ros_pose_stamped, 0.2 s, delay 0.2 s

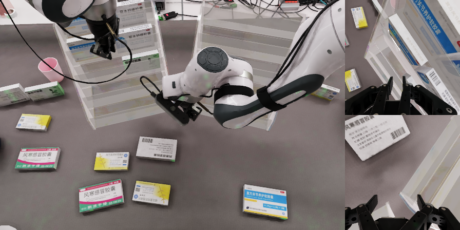R 451 16 54, 22 27 -94, 58 74 34, 88. L 526 212 264, 16 11 -98, 94 -34 11, 26. Camera -23 2 799, 52 3 -86, 0 -100 -4
right_pose: {position: {x: 0.4506, y: 0.0162, z: 0.0545}, orientation: {x: 0.322, y: 0.930, z: 0.164, w: 0.061}}
right_gripper: {position: 0.0884}
left_pose: {position: {x: 0.5259, y: 0.2118, z: 0.2644}, orientation: {x: -0.811, y: -0.576, z: -0.099, w: 0.000}}
left_gripper: {position: 0.0261}

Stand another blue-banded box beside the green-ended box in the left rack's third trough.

right_pose: {position: {x: 0.4490, y: 0.0171, z: 0.0446}, orientation: {x: 0.323, y: 0.931, z: 0.161, w: 0.055}}
right_gripper: {position: 0.0886}
left_pose: {position: {x: 0.4950, y: 0.2909, z: 0.2656}, orientation: {x: -0.907, y: -0.411, z: -0.092, w: 0.016}}
left_gripper: {position: 0.0258}
